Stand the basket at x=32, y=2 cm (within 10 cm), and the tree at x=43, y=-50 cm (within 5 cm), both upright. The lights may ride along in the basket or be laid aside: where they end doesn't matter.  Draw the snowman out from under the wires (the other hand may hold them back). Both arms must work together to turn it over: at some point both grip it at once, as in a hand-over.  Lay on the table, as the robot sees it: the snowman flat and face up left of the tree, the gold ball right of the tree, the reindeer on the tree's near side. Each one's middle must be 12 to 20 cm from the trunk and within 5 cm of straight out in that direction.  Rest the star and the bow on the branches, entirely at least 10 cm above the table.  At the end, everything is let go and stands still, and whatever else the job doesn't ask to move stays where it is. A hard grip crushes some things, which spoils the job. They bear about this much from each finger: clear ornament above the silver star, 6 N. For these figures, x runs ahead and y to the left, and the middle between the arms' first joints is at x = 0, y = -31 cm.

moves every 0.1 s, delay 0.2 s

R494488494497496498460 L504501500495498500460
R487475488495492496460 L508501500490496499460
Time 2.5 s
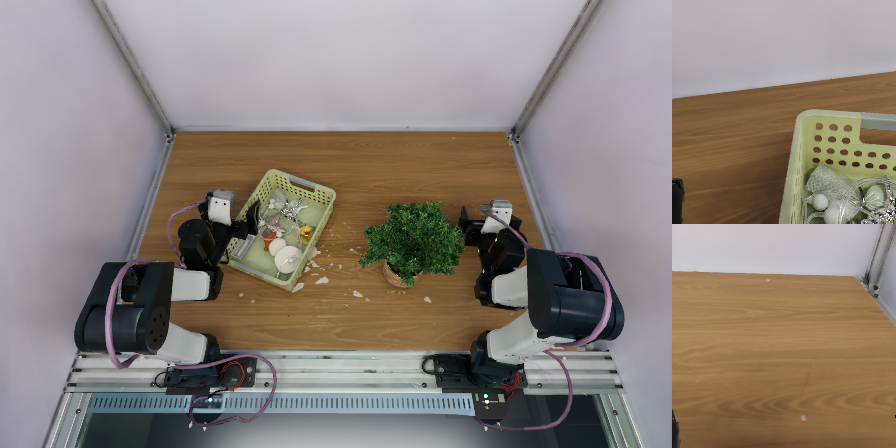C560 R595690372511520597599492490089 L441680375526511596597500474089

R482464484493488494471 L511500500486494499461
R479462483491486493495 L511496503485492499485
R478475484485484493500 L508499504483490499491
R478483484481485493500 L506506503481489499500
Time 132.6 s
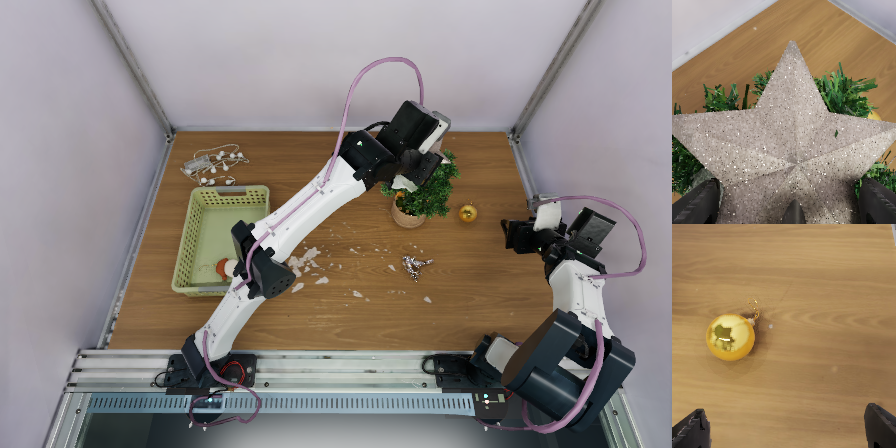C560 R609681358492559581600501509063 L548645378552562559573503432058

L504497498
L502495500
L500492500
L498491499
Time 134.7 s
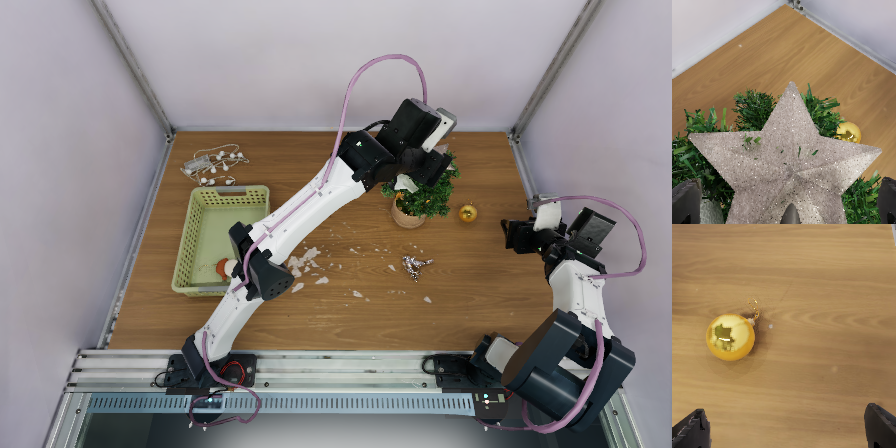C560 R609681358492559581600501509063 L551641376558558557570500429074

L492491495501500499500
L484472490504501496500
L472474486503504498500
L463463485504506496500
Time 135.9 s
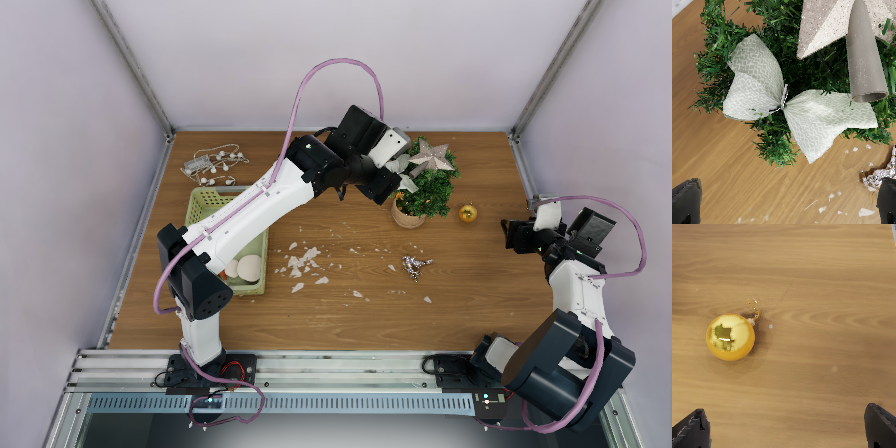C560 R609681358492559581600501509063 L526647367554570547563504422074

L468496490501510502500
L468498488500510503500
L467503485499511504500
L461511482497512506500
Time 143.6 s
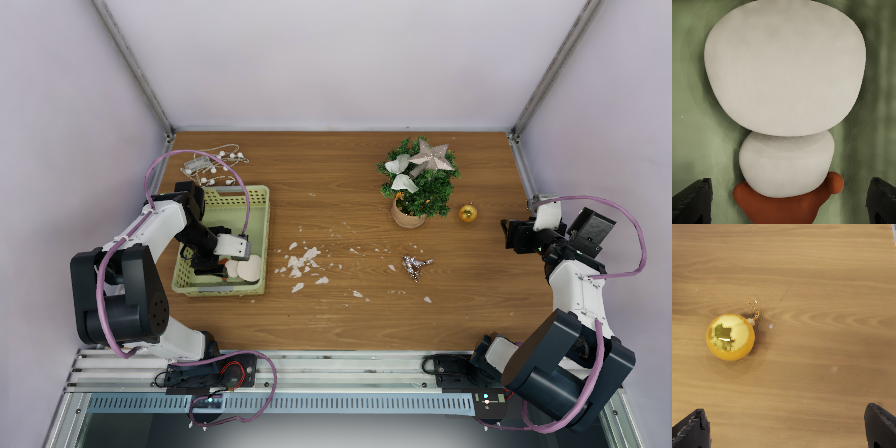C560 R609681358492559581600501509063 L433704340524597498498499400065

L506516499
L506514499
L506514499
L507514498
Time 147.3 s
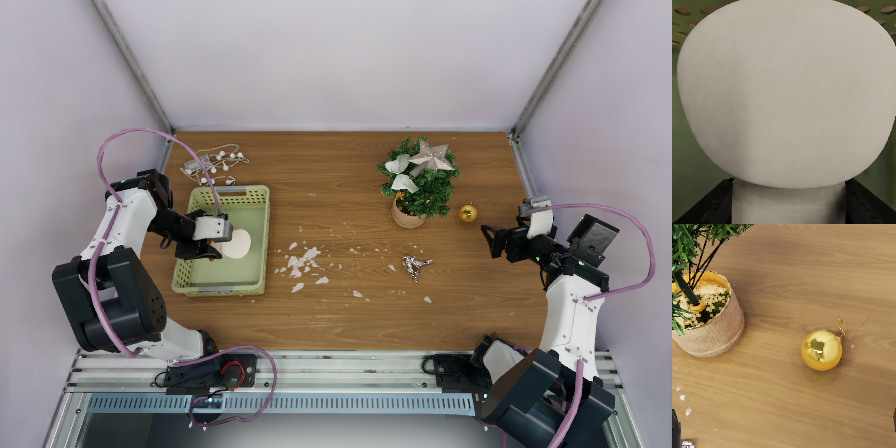C560 R593671350468549581594509532088 L432686344549587508507506400043

R459474484506481508500 L531491532512491490490
R461476484505482508500 L533493536513489491490
R461474484505482508500 L534494540515487491490
R460474486506482508500 L538489539515489487490
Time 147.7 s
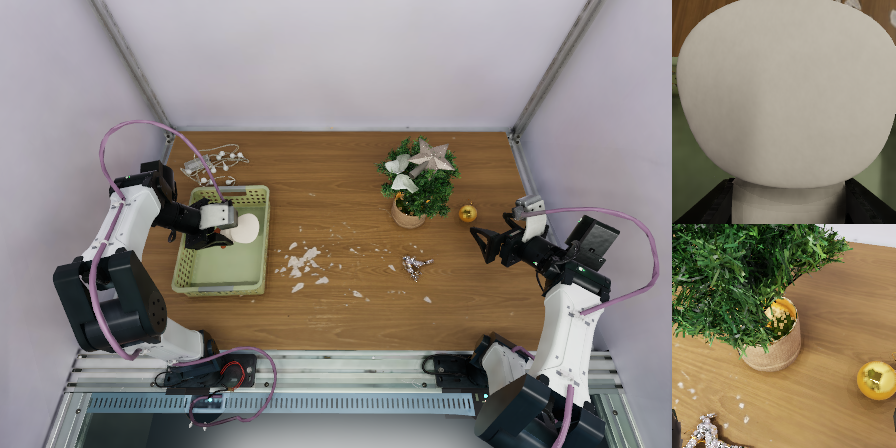C560 R582663346453541578588512546088 L440683351557580517513511402043

R461475488507482508500 L539484538514490484490
R462478490506483508500 L540480535514493482490
R464480495506484508500 L543475530514494481490
R466483500507484507500 L545472525514495480490
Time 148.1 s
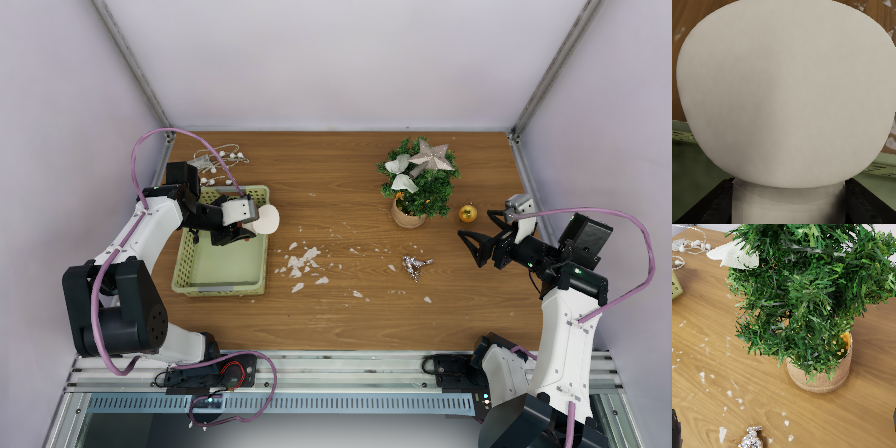C560 R572657343439534572579513560088 L451684357562573527522516404043

R468486504508485507500 L545469522514495479490
R468491506507485507500 L545465517513498478490
R467495507506485507500 L545463512511500478490
R470495508506486506500 L541462509510502479490
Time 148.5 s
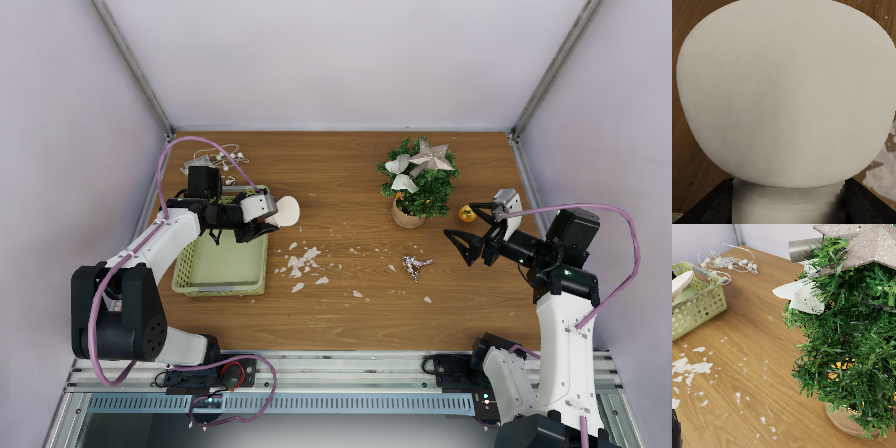C560 R562652342428525564568510573088 L465683361572561533529518406043

R470495505506486507500 L540460502509503479490
R469494502506486507500 L539459496508505478490
R469494499506486507500 L537459492508505479490
R467492495506486507500 L537458488508506478490
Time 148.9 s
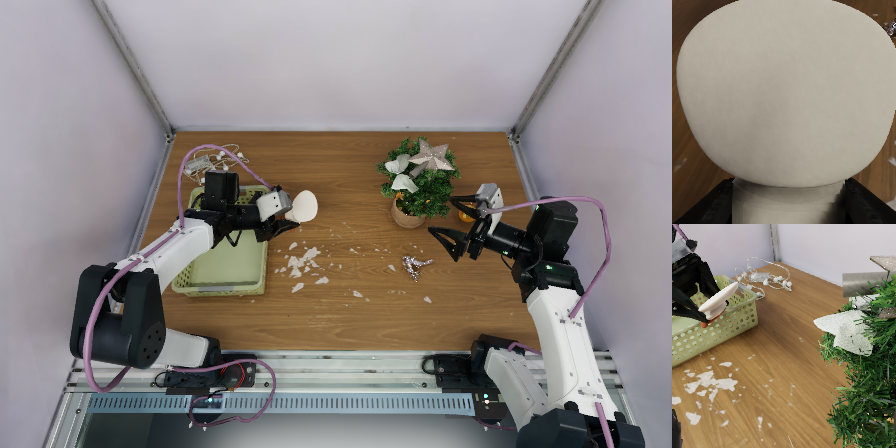C560 R553651344418518555557508582088 L478678360582547533530514406043

R467492492506486507500 L536457485507507478490
R469493491505486507500 L532458485507506479490
R470493488505486507500 L529457481506508480490
R471494486504486508500 L526456476506510481490
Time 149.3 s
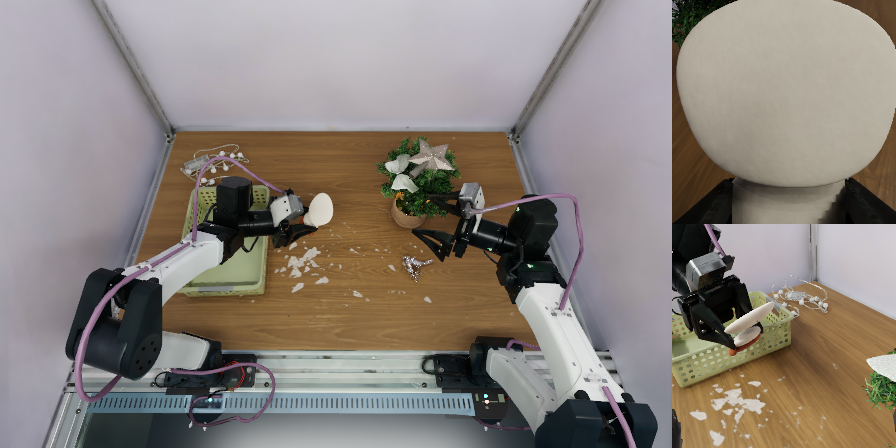C560 R543649342410510543543506590088 L489673354591532527526507404043

R473495484504487507500 L522457474505511483490
R473494480504486507500 L521458470505512483490
R474492479504487507500 L519461468504512483490
R476493478503487507500 L517465468503511484490
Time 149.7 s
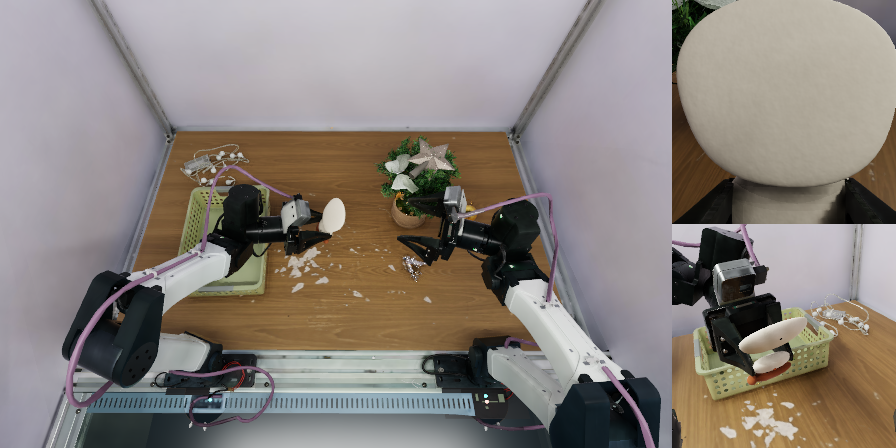C560 R535648339405504531531506595088 L496668347596521518518502402043

R483496484502491505500 L511469477504508487490
R487497487501493505500 L508468482505506488490
R488498488501494504500 L507470485506504489490
R488500488500494504500 L507473485506504490490
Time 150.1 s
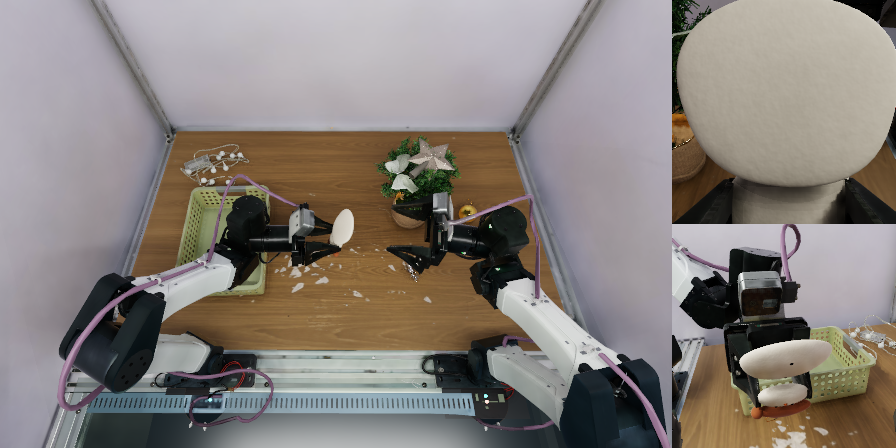C560 R527646333401497517517503599088 L502663336599509505505496400043

R489501490499494503500 L506475486506504490490
R491502492499496502500 L504476490506502491490
R493502494499497502500 L503478492506502492490
R493503494499497502500 L503480493505501493490
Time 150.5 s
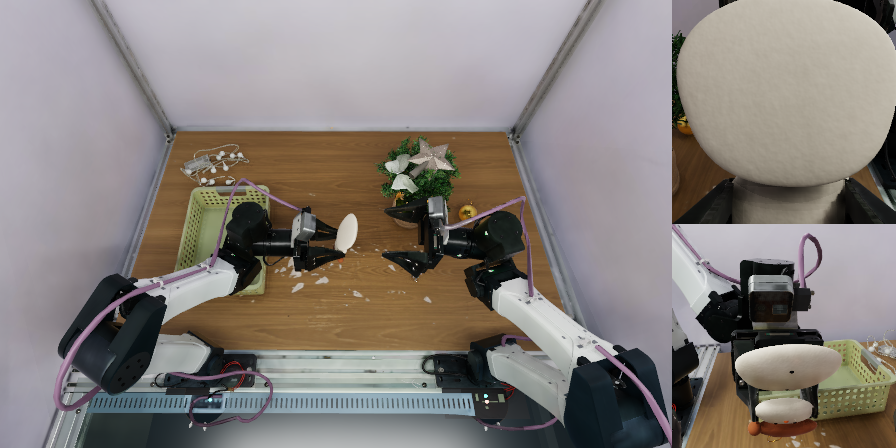C560 R524644330401493510510501599088 L505659331600503499499495400043

R494504495498497502500 L503481494505501493490
R493505495498497501500 L503483494505501493490
R494504495498498501500 L503483496505500493490
R496504496 L501485498506499494490
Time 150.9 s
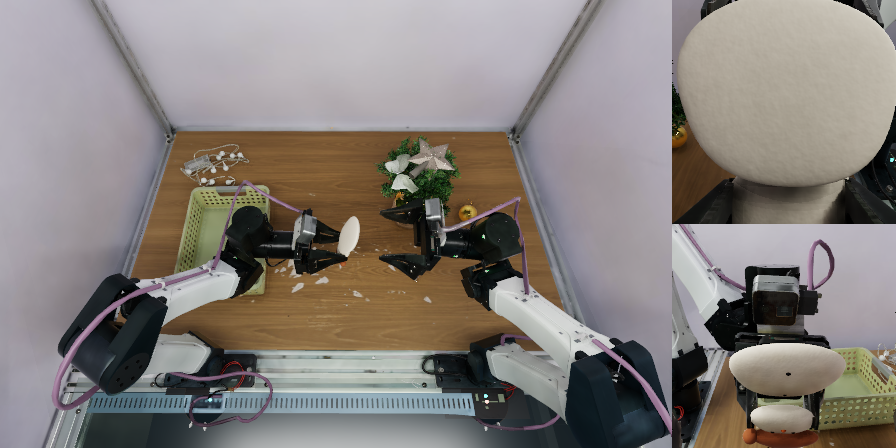C560 R522644328401491506506500600088 L506657328600499495495494400043

R497505499 L501488501505498495490
R498506500496500500500 L500489503505497496490
R499506501496500500500 L500490504505497496490
R499507501496501500500 L500490504505497496490
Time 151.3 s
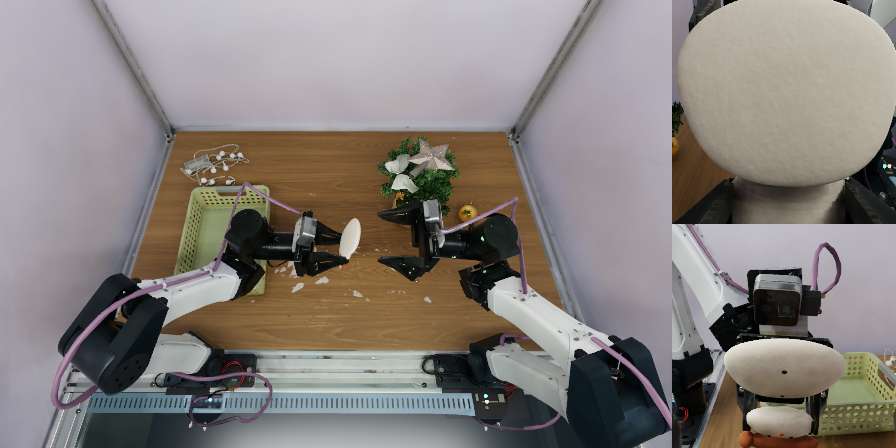C560 R521643327401490504504498600088 L507656327600497493493495400043

R499506501497501500500 L500490504505497496490
R499503501 L500492504504497497490
L500494504503498498490
R500499503 L500497504
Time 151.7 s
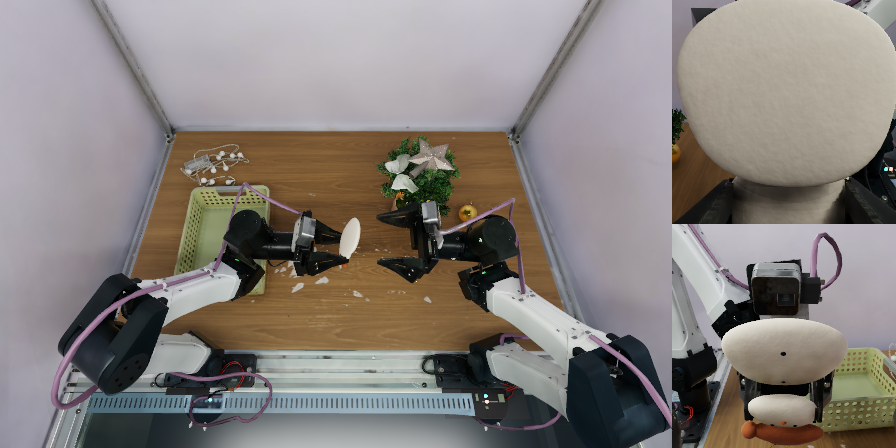C560 R521645326401491504504501600088 L507654326600495493493497400043

R500499502 L500498503
L500499503
L500500502
hold
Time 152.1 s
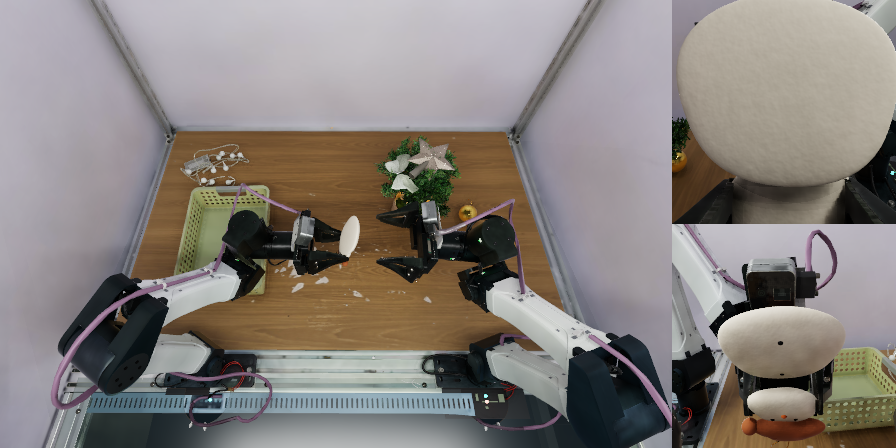C560 R521645327401490505505502600088 L507653327600494494494499400043

hold
hold
R489496500
R480492500
R475490501
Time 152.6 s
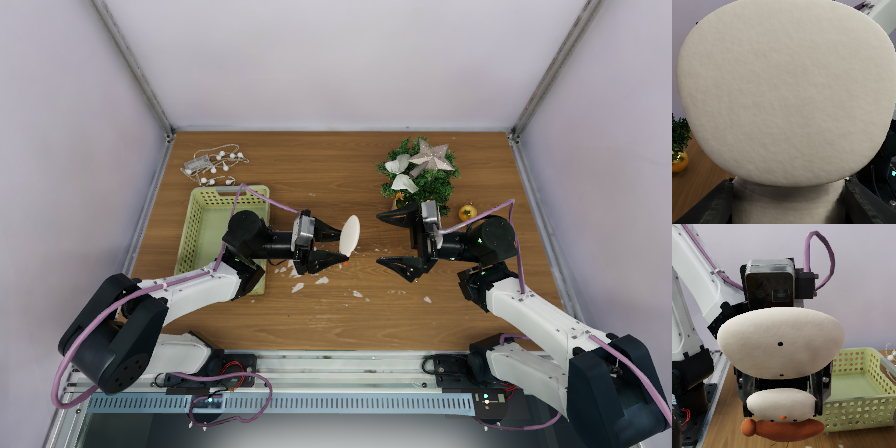C560 R521645327401490505505502600088 L507653327600494495495499400043

R477486506
R482487510502503500500
R484490509502503500500
R487492508502503500500
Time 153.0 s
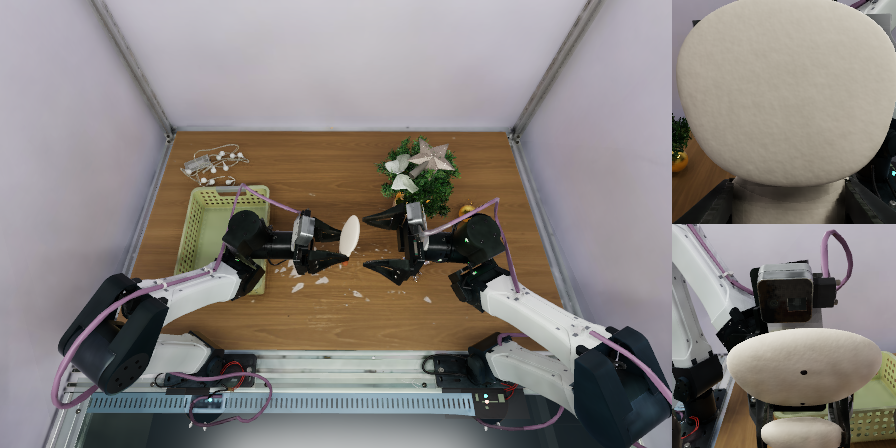C560 R514644325400491503502504600088 L507653327600494495495499400043

R488492507502502500500
R490490506503502500500
R490489506504501500500
R490489505504501501500
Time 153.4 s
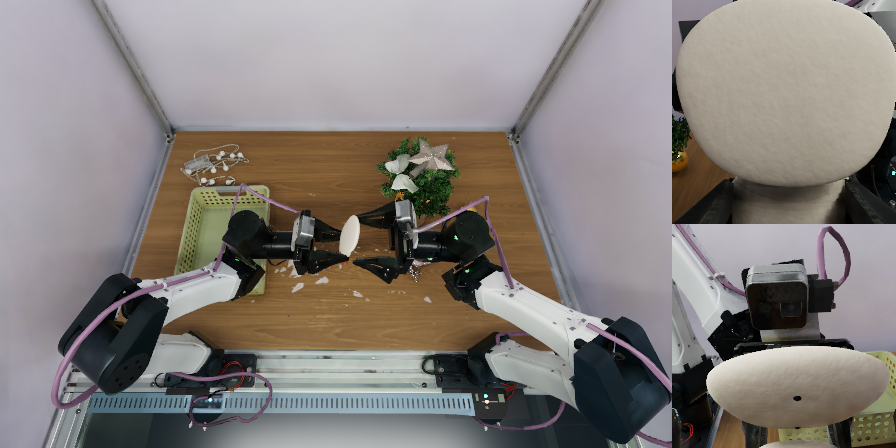C560 R510644326400492504504505600088 L507653327600494495495499400043

R492489504503501501500
R495490504503501501500
R497488503504501501500
R498488503504500501500
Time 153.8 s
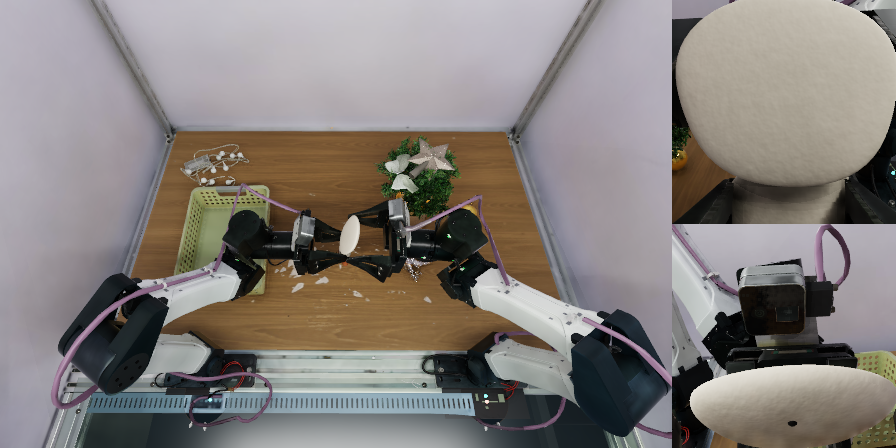C560 R507644326400492505504506600088 L507654327600494495495499400043

R498488502504500501500
R499488502504500501500
R499491501504500501500
R499495501
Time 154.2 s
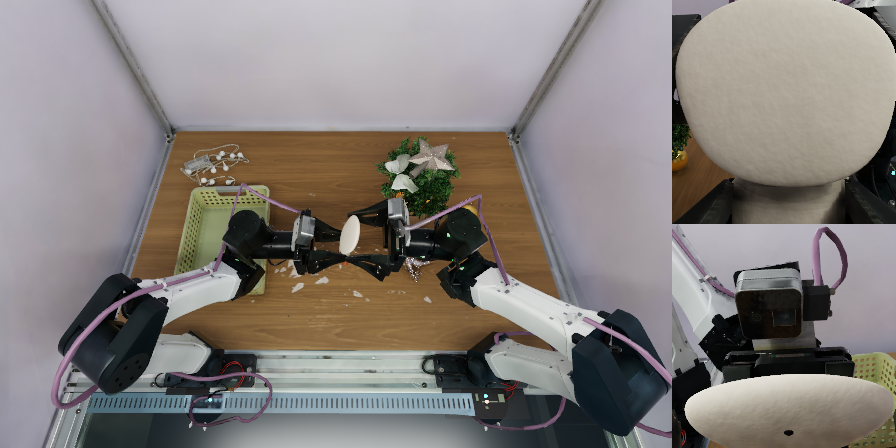C560 R507643327400492505505504600088 L507654327600494495495499400043

hold
hold
R500500500500499500472
R500500500499499500472
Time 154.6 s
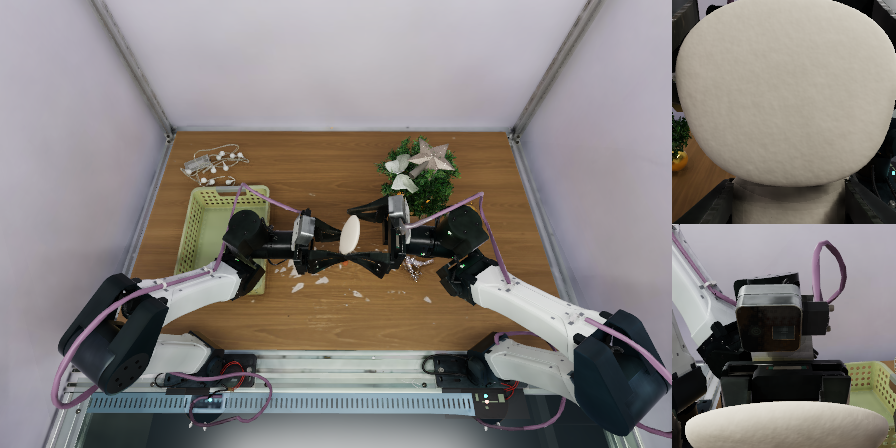C560 R506641327401491505505502600088 L507653327600494495495499400043

R500500499499499500480
R500500499499500500493
R500500500499500500493
R500500500499500500493
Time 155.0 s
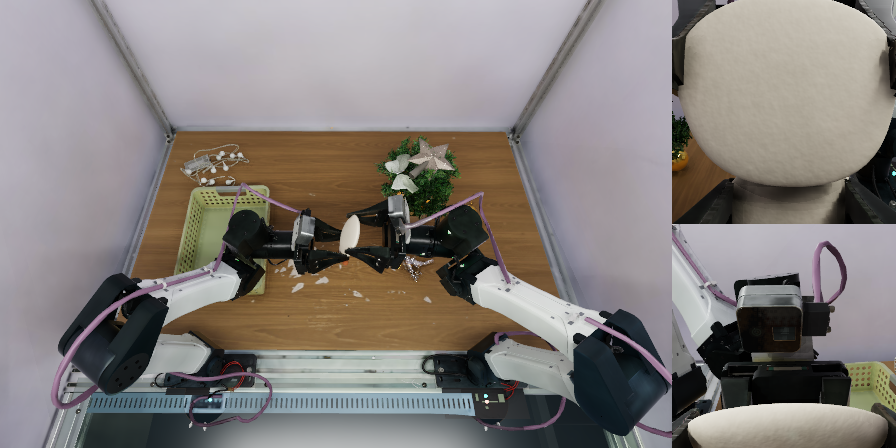C560 R506641327401491505505501600068 L507653327600494495495499400043

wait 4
L500500500500500500524
L500500500500500500524
L500500500500500500519
hold
hold
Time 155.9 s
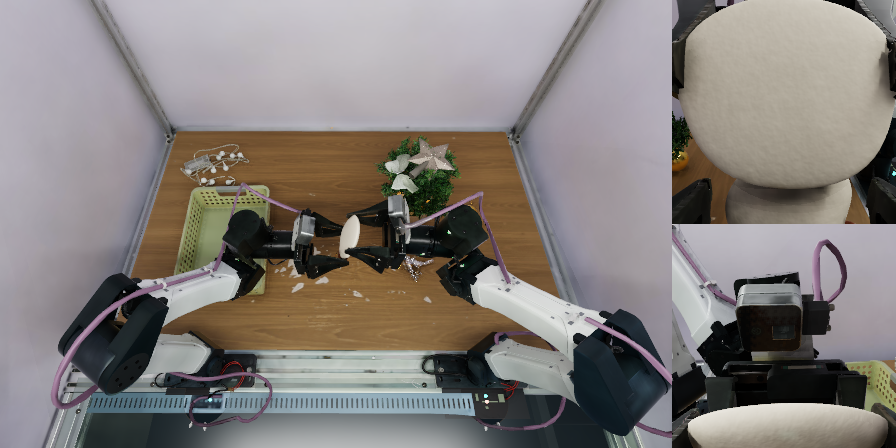C560 R506641327401491505505502600068 L507653327600494495495499400066

hold
L485500502500499500500
L470501505500498500500
L460501505500497501500
L458501511499491502500
L462500514497488503500
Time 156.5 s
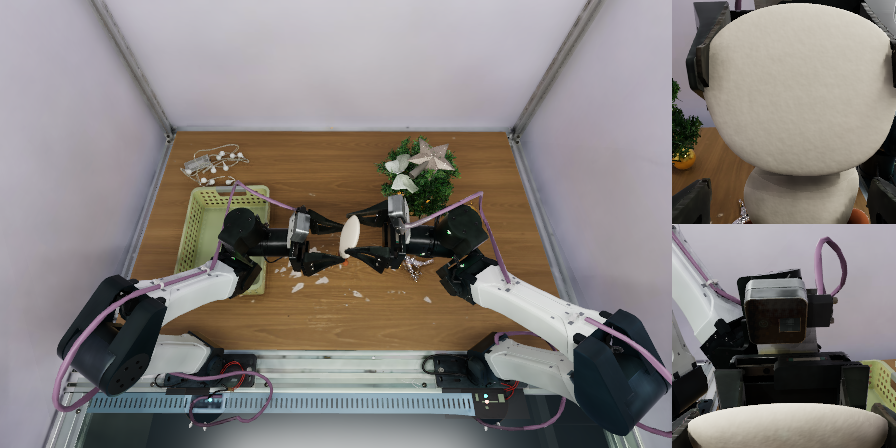C560 R506641327401491505505502600068 L503653330600494497497500400066

L473504513495488504500
R499506505499502493490 L472508518493485505500
R498512510497504486490 L471509522493482506500
R498513510497505486490 L474509521494484505500
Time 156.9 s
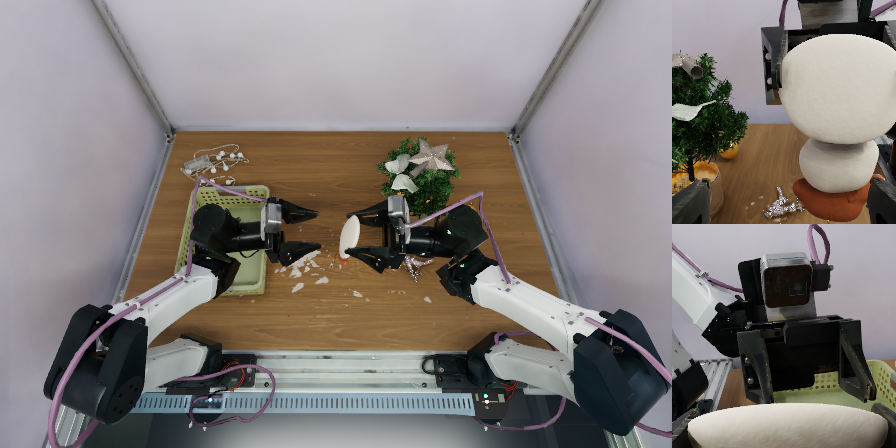C560 R506642327400492505505503600068 L491649335599494509509503400066

R499520511496506482490 L470506523494481505500
R499528512494507479490 L467505523494479506500
R499526510495506481490 L472503520495482505500
R499527511495506479490 L467502517496480506500
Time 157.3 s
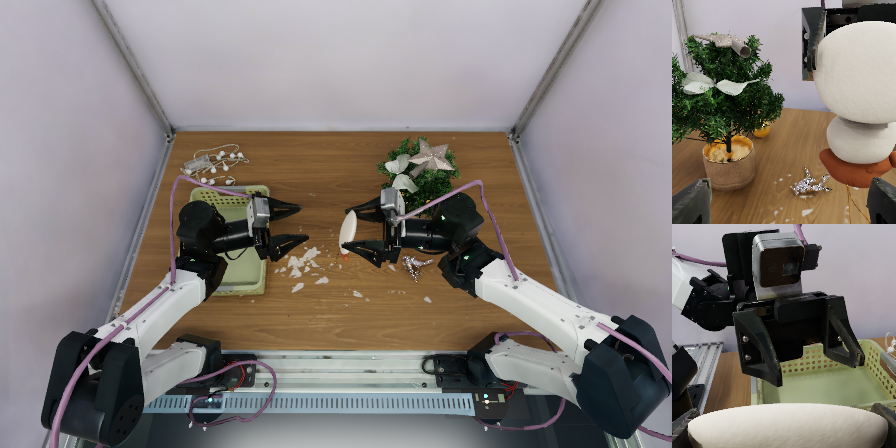C560 R505642331400503509510505599068 L483650340597499525525499403066

R499534513493507477490 L464505517495479507500
R500530510494505480490 L469508514495483506500
R501531511494506479490 L466507511495481506500
R502532511493506477490 L463509508493481507500
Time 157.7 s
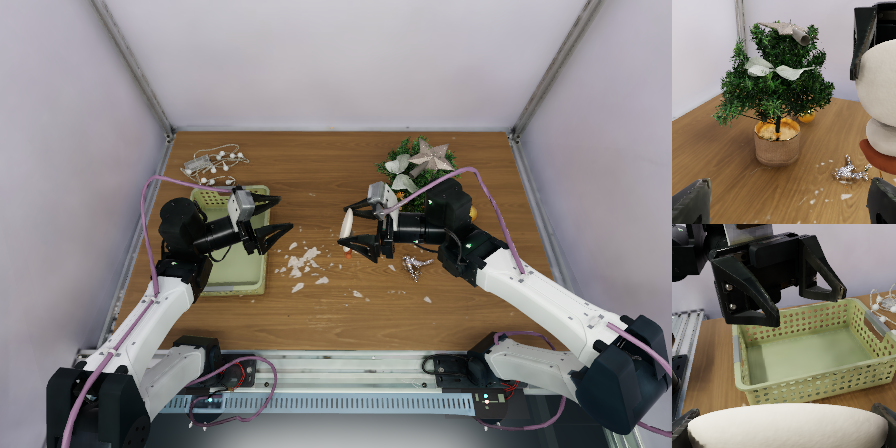C560 R504646335403521515517507598068 L473649346590504544544499410066

R500532514493507474490 L454510506493476508500
R500533515493507472490 L449507504493474510500
R502536514492508471490 L466509501494482507500
R504537514492508470490 L481512501493490505500
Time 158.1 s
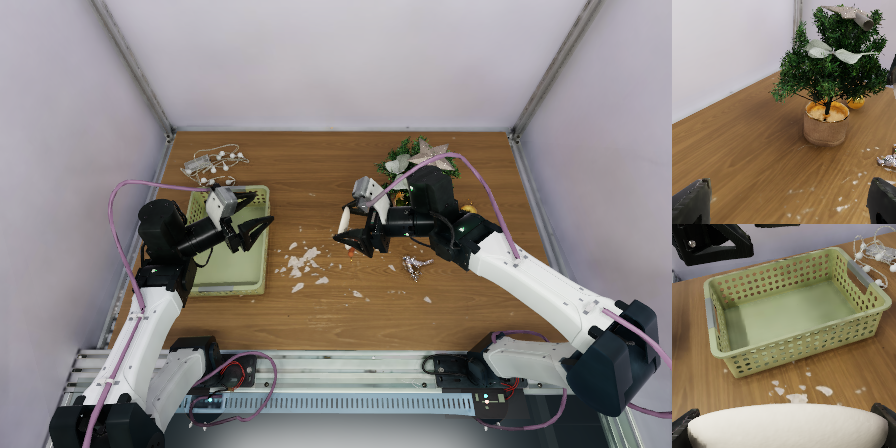C560 R503652339411540520525509596068 L461649348578511561562500421066

R505537514491508470490 L493513500494496502500
R506536513491508470490 L496510501496498501500
R508537515491508471490 L497505501
R509538517492508471490 L497503501
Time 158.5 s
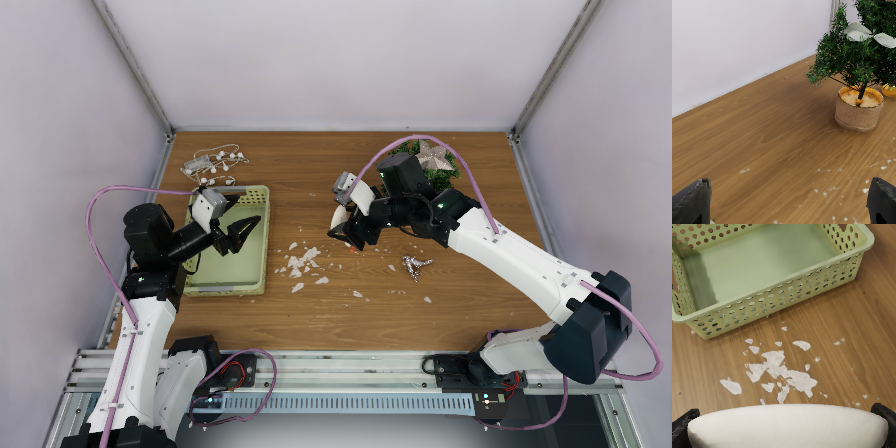C560 R501659345426563523535507593068 L455650348571517569570500428066

R512540523492508472490 L497503501
R513542526493507474490 L498502501
R514538523494506478490
R515537524494505479490
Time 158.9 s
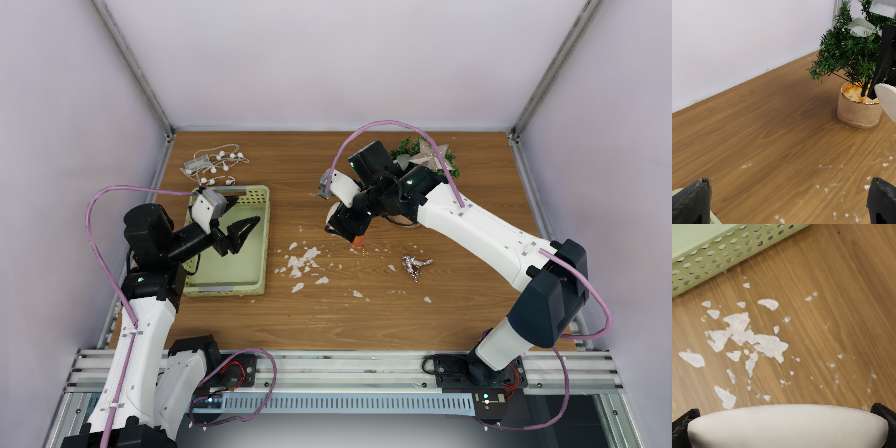C560 R500668352447581523545504589068 L455651348570518569571500429066

R514534526494505480490
R513533531495505481490
R516537532494505481490
R519539531493506480490
